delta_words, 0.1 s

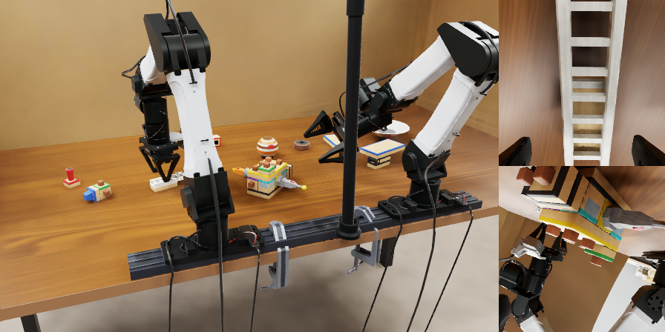R 165 401 1036, -90 42 -13, 29 34 -90, 95. L -232 474 1041, -1 100 3, 57 3 -82, 64. Camera 517, 0 40 92, 100 1 0

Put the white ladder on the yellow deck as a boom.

R right 0 tipaway 0 open 1 L right 3 down 18 near 2 tipnear 2 tipright 1 open 1
